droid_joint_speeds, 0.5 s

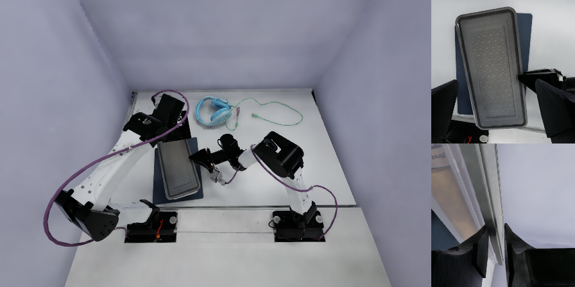R joints 46 127 56 55 -62 -101, 251 143 85, -31 94 -13, 1 14 99, 18. L joints -30 74 80 -62 -25 -33, 281 209 246, 64 13 -76, 19 -98 -1, 95. Camera -114 37 846, 51 0 -86, 0 -100 0

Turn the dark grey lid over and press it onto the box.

[-0.14, -0.08, -0.12, -0.04, -0.12, -0.07, 0.80, 0.00, 0.00, 0.00, 0.00, 0.00, 0.00, 0.00]
